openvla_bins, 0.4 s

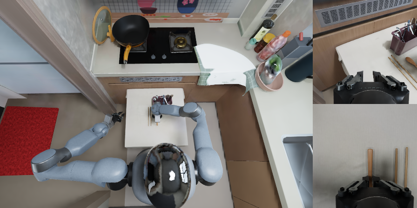R 7 148 1441, -1 35 93, -100 2 -2, 9. L -288 78 1251, 33 -34 88, 88 44 -16, 23. Camera 1416, 1 -35 -94

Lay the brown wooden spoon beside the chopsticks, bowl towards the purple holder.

129 128 128 128 128 128 0 128 128 128 128 128 128 58
